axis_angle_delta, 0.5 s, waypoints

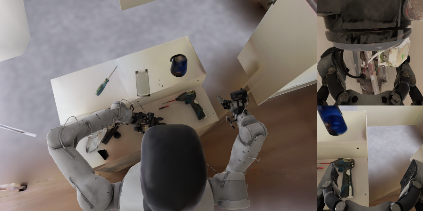R 455 -355 262, 94 23 -26, 25 -97 2, 120. L 357 89 20, -13 -57 -81, -97 25 -2, 95. Camera 70 16 1243, 32 -1 -95, -4 -100 -1

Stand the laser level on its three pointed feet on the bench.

right gripper: 9.3
left position: 0.0 0.0 0.0; rotation: -0.41 -0.86 0.30 0.2; gripper: 2.1
